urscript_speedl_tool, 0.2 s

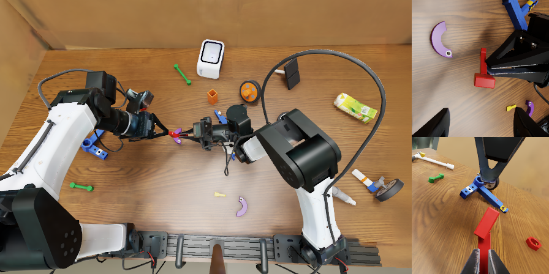R -103 647 276, -100 9 0, -4 -37 93, 9. L -166 586 260, 55 83 13, 83 -53 -16, 48. Camera 748, -4 92 38, 100 5 0

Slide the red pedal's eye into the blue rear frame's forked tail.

speedl(in_tool([0.000, 0.000, 0.000, 0.00, 0.00, 0.00]), a=5) # right
rq_move(255) # right
speedl(in_tool([-0.002, 0.000, 0.002, 0.00, 0.00, 0.00]), a=5) # left
rq_move(135) # left
